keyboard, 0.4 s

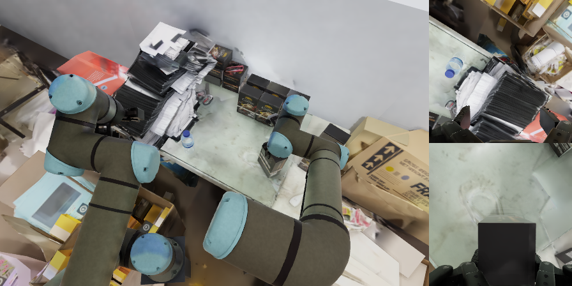R 251 908 483, 0 100 0, 92 0 40, 60. L -284 632 457, -4 89 45, -100 -2 -7, 87. Camera 1041, 0 86 51, 100 0 0

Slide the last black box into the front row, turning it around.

R> d10 f1 w17 e13 x1
